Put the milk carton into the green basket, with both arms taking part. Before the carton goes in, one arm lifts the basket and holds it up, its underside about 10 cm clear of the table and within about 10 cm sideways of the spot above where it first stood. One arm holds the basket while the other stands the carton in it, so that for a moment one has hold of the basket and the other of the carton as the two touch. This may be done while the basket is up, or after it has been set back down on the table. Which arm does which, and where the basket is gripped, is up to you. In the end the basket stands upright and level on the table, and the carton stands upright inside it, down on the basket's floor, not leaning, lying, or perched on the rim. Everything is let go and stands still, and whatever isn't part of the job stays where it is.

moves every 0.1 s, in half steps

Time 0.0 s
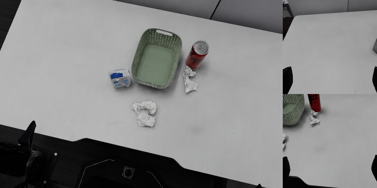C575 R556651232508554584599503488100 L417648273517551584597507477100

R510484516489506511460 L517496510495512505480
R519466532479510522460 L535492522490524509480
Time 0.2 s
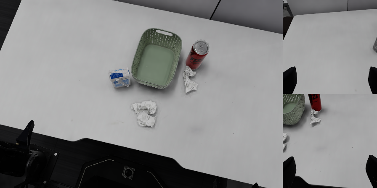C575 R557650233507557582599506488075 L418649274518553583596508474085

R529450577466520534460 L560488538483538515491
R536444612458530536480 L579478549483550515500
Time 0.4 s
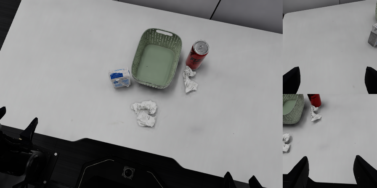C575 R559646239504567574597515482049 L422649277523560577592511464080

R526460636458532530493 L593478560483556513500
R513478604473524515500 L568482544491540506500
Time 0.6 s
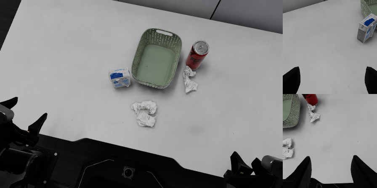C575 R560643250502576565594521472045 L429648282531565569585512449080

R501490614476526511500 L570486545491540505500
R489506631474526505500 L584494558489546505500
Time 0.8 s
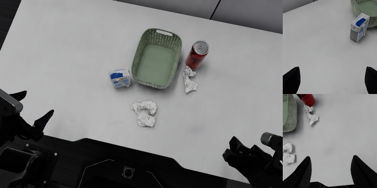C575 R560643259504581558591521464045 L434649285537569562579512440080

R473520654472528505500 L603502576485554506500
R456542653477526500500 L609516583486554504500
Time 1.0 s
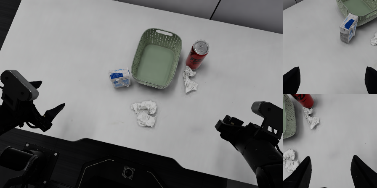C575 R557645272507587549588518456045 L443650291544573552569510428080

R446556647481524497500 L610526585488552501500
R434572633484522494500 L605540582490546501500
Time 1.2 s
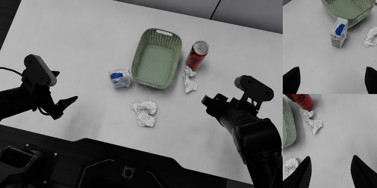C575 R551652284511590542585514449045 L451654297549577541557507418080

R428576625487520491500 L602550578491542498500
R420588610491518490500 L596564574491536498500
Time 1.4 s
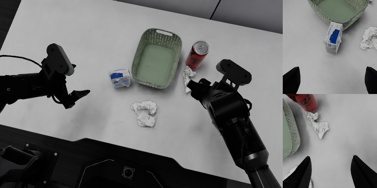C575 R545659294515592537583509444045 L459660304553579531547503412080

R415596601495516489500 L591574569494532500500
R417600584497514488500 L582578561496528499500
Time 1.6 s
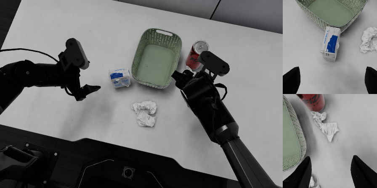C575 R537668301519592533580505441045 L466667309555580523538501408080

R420598571499512488500 L574580553496524499500
R437580552499510490500 L556566541496518499500
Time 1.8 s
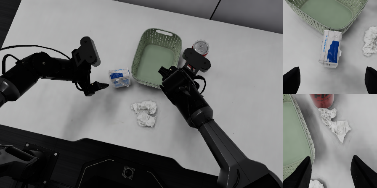C575 R530677306523592531578501438045 L471675312556581518532499405080

R452562538502508491500 L545550529498512499500
R475532523503504495500 L529524517499508498500
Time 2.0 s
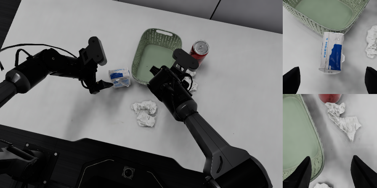C575 R526682309525592530577499437045 L474679314556582515529498404080

R491510515 L519506509
R501498510 L512496507
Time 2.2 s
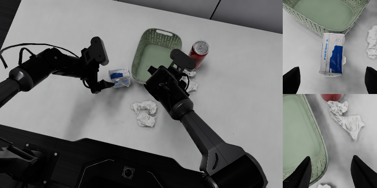C575 R525683309526592531577499437045 L474680315556582514528498404080

R504496507 L512494505
R504498507 L511494503
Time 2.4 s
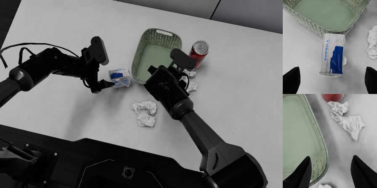C575 R525683309526592531577500436045 L475680315556582515528498404080

R504498507 L509494504
R503498505 L507496502
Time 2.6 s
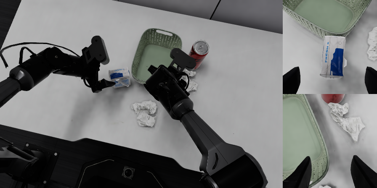C575 R525683310526591531577500437045 L475680315556581515528498404080

L504498501
hold
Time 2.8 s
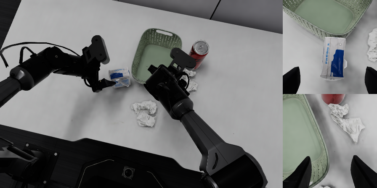C575 R525683310526591532577500437045 L475680316557581515528498404080

hold
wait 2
R502518506497502503500 L513518503500510500500
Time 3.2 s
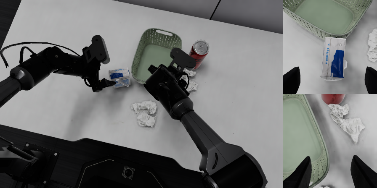C575 R525683310527591532577499437045 L476680316557581515527498404080

R502538514495504505500 L527536507500522500500
R501550512495504503500 L535552507500520500500
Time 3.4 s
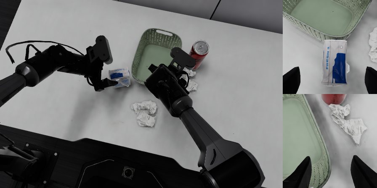C575 R525685311526591531577499436045 L477682317557581513524498403080

R499556504497502503500 L536558505500512500500
R498548499 L530552502
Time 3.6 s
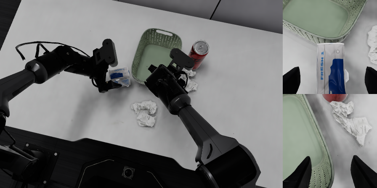C575 R525689312526592530577499436045 L481687316558581508518497402080

R499542496 L523542508
R503526495 L512524507
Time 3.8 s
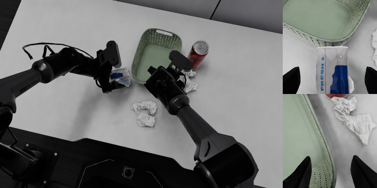C575 R525693312525592530577500436045 L483691317558581509518498402080

R505514497 L503510503
R505508497
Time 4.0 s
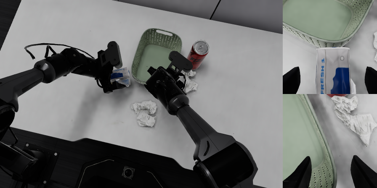C575 R525694312525592530576500436045 L484692317558581509518498402080

R505506495
R505506495
R505506495
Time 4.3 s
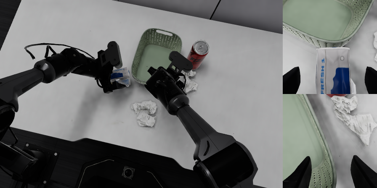C575 R525694312525592530576500436045 L484692317558581509518498402080

R505504495
R503502497
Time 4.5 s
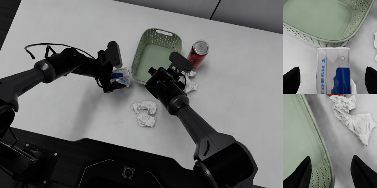C575 R525694312525592529576499435045 L484692317558581509518498402080

hold
hold
hold
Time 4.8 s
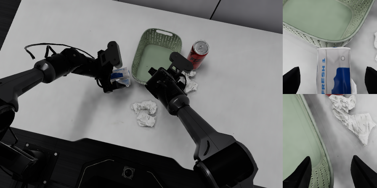C575 R526695312526592529576499435045 L484692317558581509518498402080

R500500500500500500460 L499500498500500500460
R500500500500500500460 L499500498500500500460
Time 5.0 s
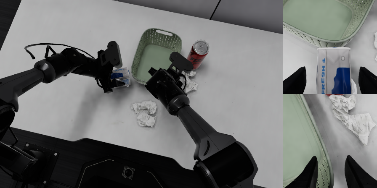C575 R526695312526592529576499435020 L484692317558581509518498402055

R500500500500500500471 L499502498500500500460
R500500500500500500490 L499502498500500500460
